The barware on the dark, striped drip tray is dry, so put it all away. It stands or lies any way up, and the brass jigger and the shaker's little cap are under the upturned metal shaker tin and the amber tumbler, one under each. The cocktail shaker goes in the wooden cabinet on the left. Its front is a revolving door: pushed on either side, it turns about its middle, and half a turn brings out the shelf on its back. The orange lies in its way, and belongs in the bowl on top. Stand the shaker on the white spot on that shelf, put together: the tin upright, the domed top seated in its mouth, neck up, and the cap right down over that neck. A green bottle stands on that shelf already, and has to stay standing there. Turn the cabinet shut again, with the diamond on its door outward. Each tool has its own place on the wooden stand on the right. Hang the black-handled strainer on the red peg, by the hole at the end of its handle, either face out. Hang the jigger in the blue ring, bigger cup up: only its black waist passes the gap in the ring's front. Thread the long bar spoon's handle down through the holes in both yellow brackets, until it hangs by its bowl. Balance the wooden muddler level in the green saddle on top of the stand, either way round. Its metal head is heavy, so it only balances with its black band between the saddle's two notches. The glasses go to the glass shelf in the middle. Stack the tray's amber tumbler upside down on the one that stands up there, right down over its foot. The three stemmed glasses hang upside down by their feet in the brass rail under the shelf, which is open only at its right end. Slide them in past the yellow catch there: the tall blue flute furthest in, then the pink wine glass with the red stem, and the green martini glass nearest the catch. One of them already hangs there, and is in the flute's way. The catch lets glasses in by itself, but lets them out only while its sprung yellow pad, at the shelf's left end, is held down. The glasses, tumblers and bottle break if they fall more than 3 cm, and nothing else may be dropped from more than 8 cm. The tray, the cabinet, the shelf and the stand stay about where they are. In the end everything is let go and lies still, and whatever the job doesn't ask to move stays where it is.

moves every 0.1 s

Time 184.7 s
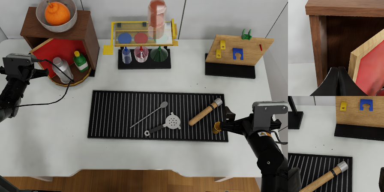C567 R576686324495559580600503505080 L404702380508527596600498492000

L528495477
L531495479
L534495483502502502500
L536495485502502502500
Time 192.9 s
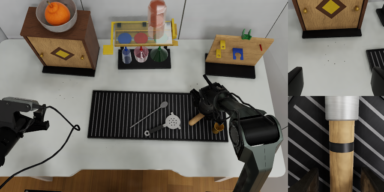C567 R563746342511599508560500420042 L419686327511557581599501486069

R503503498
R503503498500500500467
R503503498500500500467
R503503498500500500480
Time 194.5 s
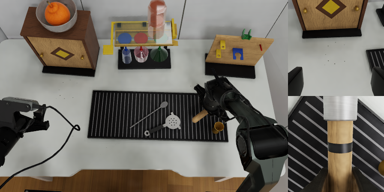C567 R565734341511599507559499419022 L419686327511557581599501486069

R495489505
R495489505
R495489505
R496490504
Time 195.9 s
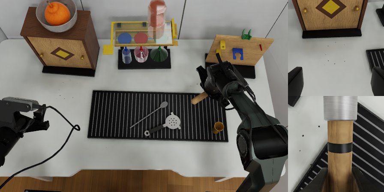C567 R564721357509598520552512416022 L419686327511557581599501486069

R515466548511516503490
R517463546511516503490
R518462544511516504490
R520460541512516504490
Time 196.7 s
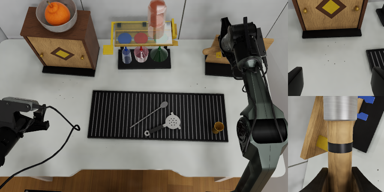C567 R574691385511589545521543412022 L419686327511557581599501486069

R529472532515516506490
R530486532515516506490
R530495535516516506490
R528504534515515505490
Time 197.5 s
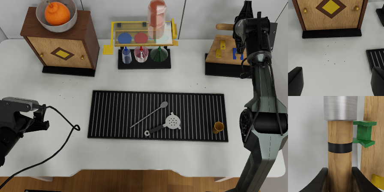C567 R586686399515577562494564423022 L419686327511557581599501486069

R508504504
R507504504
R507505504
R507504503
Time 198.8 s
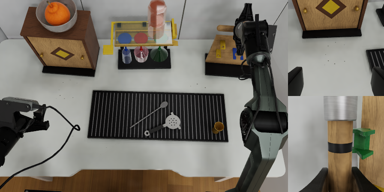C567 R588690401517576563493564424022 L419686327511557581599501486069

R499505501
R499504501
R500503501
R500503500
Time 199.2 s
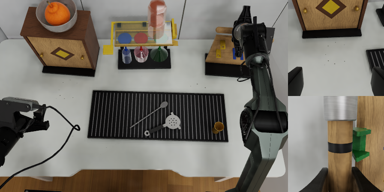C567 R588693401516576563493565424022 L419686327511557581599501486069

hold
hold
hold
hold
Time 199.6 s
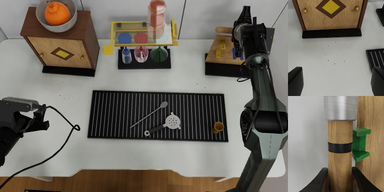C567 R588693401516575564493565425022 L419686327511557581599501486069

R500500500500499500518
R500501500500499500518
R500500499500500500513
R499501499
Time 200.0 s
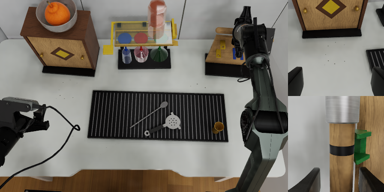C567 R588693401516575564493566425039 L419686327511557581599501486069

hold
hold
hold
hold
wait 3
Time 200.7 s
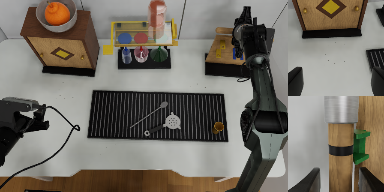C567 R588693401516575564493566425039 L419686327511557581599501486069

R496489490
R493479481
R488477477498496498500
R483479478497492496500
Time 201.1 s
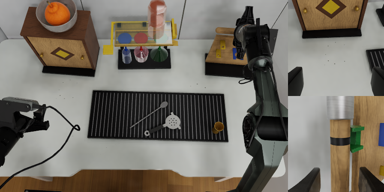C567 R587687396516575564494566425039 L419686327511557581599501486069

R476492482494486492500
R472504486492481490500
R469511488491479489500
R469513489491478488500
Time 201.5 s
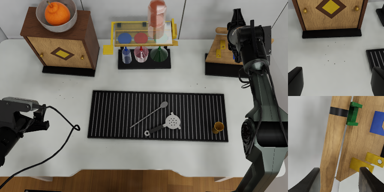C567 R579687392512578561515559421039 L419686327511557581599501486069

R470511488492478489500
R470510488492477489500
R471509487492477489500
R471510486492477489500
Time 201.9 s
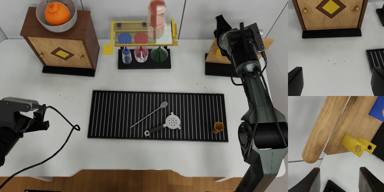C567 R570690388508582557541550423039 L419686327511557581599501486069

R471510485493477489500
R471510485493477490500
R472510485493477490496
R472509485493477490500
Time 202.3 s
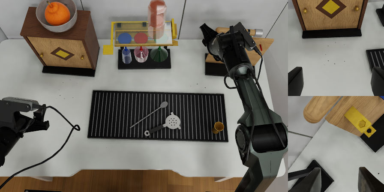C567 R561693383504585552564538433036 L419686327511557581599501486069

R473509484493477490500
R473509483494477490500
R473509482494476490500
R474509482494476491500
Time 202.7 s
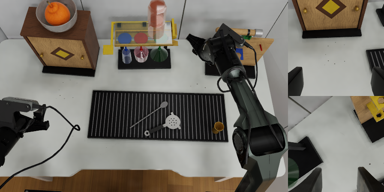C567 R553696378501588547582526450035 L419686327511557581599501486069

R475509481494476491500
R475509481494476491500
R475509480494476491500
R476508480495476491500
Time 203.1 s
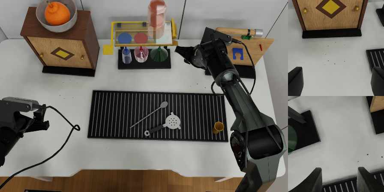C567 R546699372498591542595515472035 L419686327511557581599501486069

R477508479495476492500
R477508479495476492500
R478508479495476492500
R478508479495475492500
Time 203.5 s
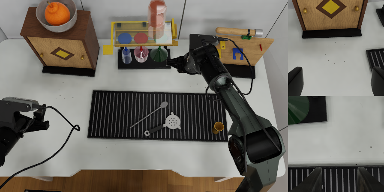C567 R540701366496593537600505497035 L419686327511557581599501486069

R484505484496483495500
R491503490497491498500
R496501495499497500500
R497501497
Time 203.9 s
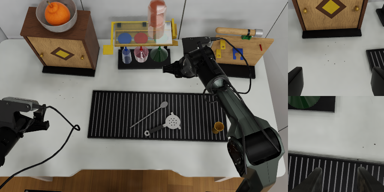C567 R537702363495594534600502507035 L419686327511557581599501486069

R497501497
R497500498
R497500499
R498500499
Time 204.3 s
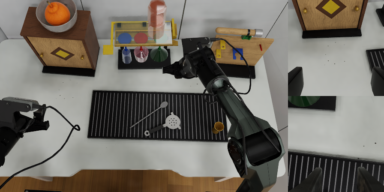C567 R537702363495594534600502508035 L419686327511557581599501486069

R498500500
hold
hold
R494502494499492497500
R488504488497484495500
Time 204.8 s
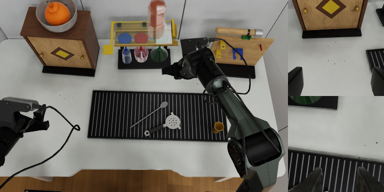C567 R536702362495594533599501512035 L419686327511557581599501486069

R484506482496479493500
R484507479496477492500
R486508477495477492500
R487508476495476492500
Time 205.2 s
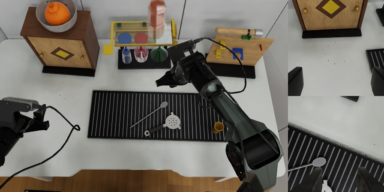C567 R530704356494596529593495537035 L419686327511557581599501486069

R487508476495476493500
R487507476495476493500
R488507476495477493500
R489507475496477493500
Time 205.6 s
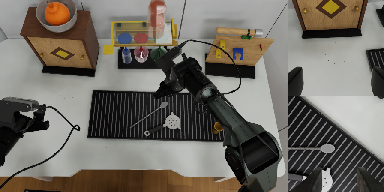C567 R526706349493597523579491561035 L419686327511557581599501486069

R490507475496476493500
R490507475495476493500
R490507475495476493500
R491507474495476493500
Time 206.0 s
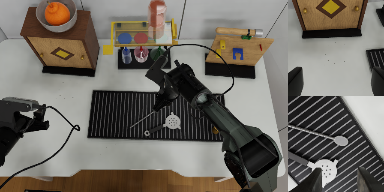C567 R522708341494598518558489581035 L419686327511557581599501486069

R492507474495476494500
R493507474495476494500
R494506474495476494500
R494506473496476494500
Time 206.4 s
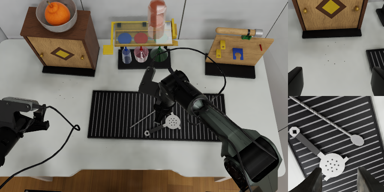C567 R519710334495599513533489594035 L419686327511557581599501486069

R494506473496476494500
R495506473495476494500
R496507475495476495500
R497508475495476495500
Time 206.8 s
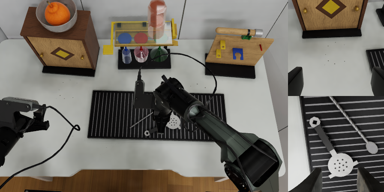C567 R517711326497600509506492599035 L419686327511557581599501486069

R497516479495476495500
R497522483495476495500
R496533491494476495500
R495544497495476495500
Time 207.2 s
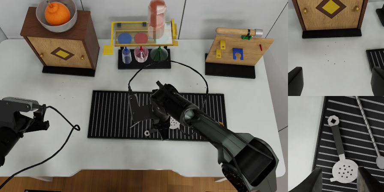C567 R516717322499600504479496598035 L419686327511557581599501486069

R496548501495478496500
R497548503496481497500
R499532502497488498500
R501519501498495499500
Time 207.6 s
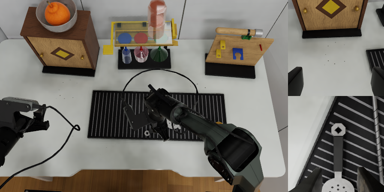C567 R514729322501600501459500591035 L419686327511557581599501486069

R502509500
R503506499
R503506499
R503506499498501498500
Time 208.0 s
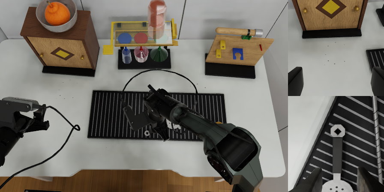C567 R514730322501600501459500591035 L419686327511557581599501486069

R503505499
R503503499
R502501500
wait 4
R501511501
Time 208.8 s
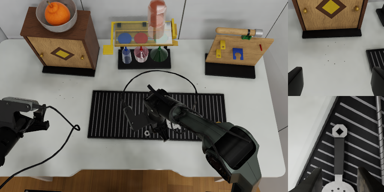C567 R515731322502600500459501591035 L419686327511557581599501486069

R501523501
R502531501500501500500
R501535501
R500528502500502500500
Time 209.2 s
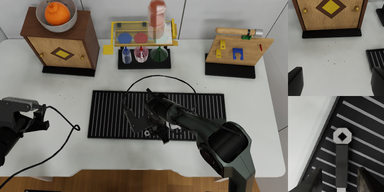C567 R515741322502600498460503592035 L419686327511557581599501486069

R500522502
R500517502
R500515502
R500510501
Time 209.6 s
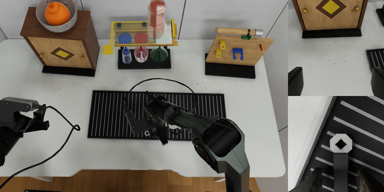C567 R515746322502600498461503592035 L419686327511557581599501486069

R500506501
R500502501
hold
R500501500501500501465
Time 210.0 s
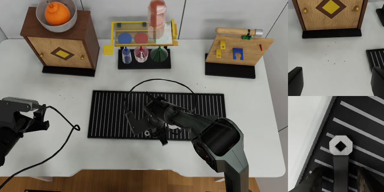C567 R515747322502600498461503592028 L419686327511557581599501486069

R500501500501500501465
R500501501501500500479
R501500500501500500486
R501500500501500500486
